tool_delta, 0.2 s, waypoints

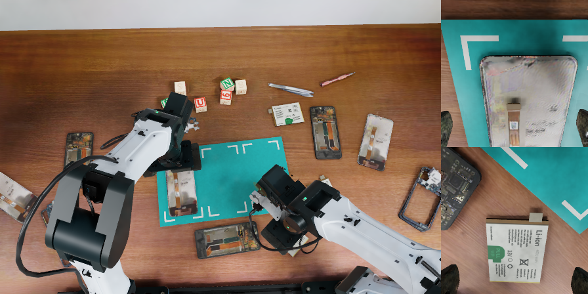R 163 847 123, 0 100 0, 69 0 72, 82. L -104 870 271, 0 100 -2, 99 0 15, 90. Camera 907, 1 94 35, 100 -1 0

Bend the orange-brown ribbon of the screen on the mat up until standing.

R500500500500500500499 L494497506502497500480
